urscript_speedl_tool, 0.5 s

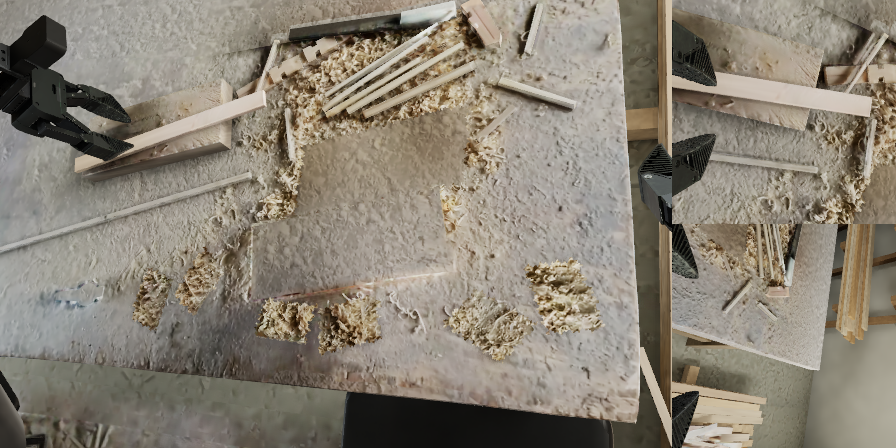R 134 498 220, -17 59 79, 98 2 19, 95. L -604 600 399, 22 97 6, 26 0 -97, 47. Camera 715, -36 88 30, 92 38 0

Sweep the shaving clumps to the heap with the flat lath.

speedl(in_tool([0.000, 0.000, 0.000, 0.00, 0.00, 0.00]), a=5) # right
rq_move(0) # right
speedl(in_tool([-0.018, -0.043, 0.045, -0.03, -0.11, 0.13]), a=5) # left
rq_move(131) # left
